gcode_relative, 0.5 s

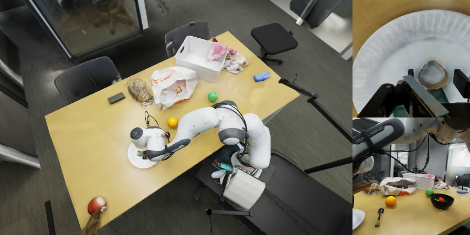R 532 398 19, -2 -2 -100, -60 80 0, 59. Camera 175 538 1194, 28 -35 -89, -78 -63 0

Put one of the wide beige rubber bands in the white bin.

G91 G1 X-0.2 Y0.2 Z0.0 A0.5 B-0.1 C0.0 S5.6
